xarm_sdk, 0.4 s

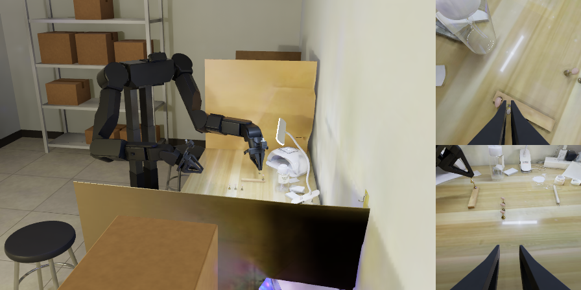R 537 -90 90, 72 55 -42, 61 -79 -1, 23. L 664 160 70, 52 -20 -83, -36 -93 0, 5. Camera 1806 -1099 797, -71 62 -34, 66 75 0
right.set_servo_cartesian([537.4, -89.7, 90.3, -179.0, -65.0, 36.5])
right.set_gripper_position(195)
left.set_servo_cartesian([663.8, 160.1, 69.6, -179.9, -33.9, -21.4])
left.set_gripper_position(43)

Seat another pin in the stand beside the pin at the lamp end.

right.set_servo_cartesian([537.5, -89.6, 90.2, -179.0, -65.1, 36.5])
right.set_gripper_position(201)
left.set_servo_cartesian([663.7, 154.7, 70.8, -180.3, -34.2, -21.3])
left.set_gripper_position(0)
